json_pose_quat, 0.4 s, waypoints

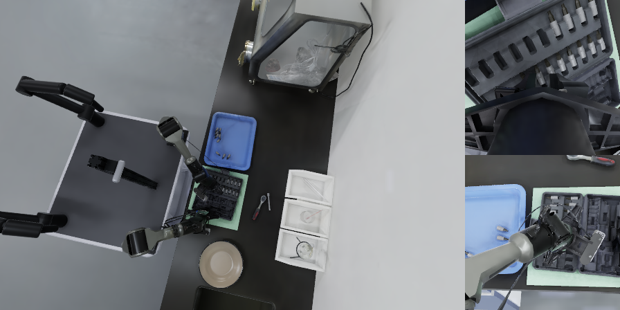R 267 -75 30, 3 35 -94, 100 5 5, 0. L 291 55 39, 30 -7 -95, 82 -49 29, 17. Camera 400 -88 1337, -4 25 -97, 98 20 1
{"right": {"position": [0.267, -0.075, 0.030], "rotation": [0.110, -0.674, -0.716, -0.141], "gripper": 0.000}, "left": {"position": [0.291, 0.055, 0.039], "rotation": [0.107, 0.856, 0.492, 0.113], "gripper": 0.017}}

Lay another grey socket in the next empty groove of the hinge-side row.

{"right": {"position": [0.264, -0.076, 0.019], "rotation": [0.110, -0.675, -0.716, -0.136]}, "left": {"position": [0.285, 0.086, 0.071], "rotation": [0.112, 0.800, 0.582, 0.098], "gripper": 0.021}}
